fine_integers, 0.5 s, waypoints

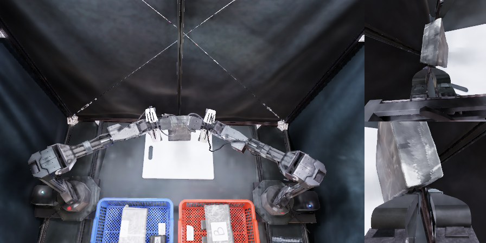R 332 -79 207, 53 53 -66, 84 -24 48, 0. L 325 65 211, 52 -53 -66, -85 -23 -48, 0. Camera -211 -1 1255, 46 -2 -89, 1 -100 3
33165,-7942,20674,-20901,-19088,-12770,0,32464,6452,21109,20784,-19212,12694,0

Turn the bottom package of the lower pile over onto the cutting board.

22870,-6181,18462,-19804,-19430,-10350,0,22335,5221,17981,19866,-19558,10024,59
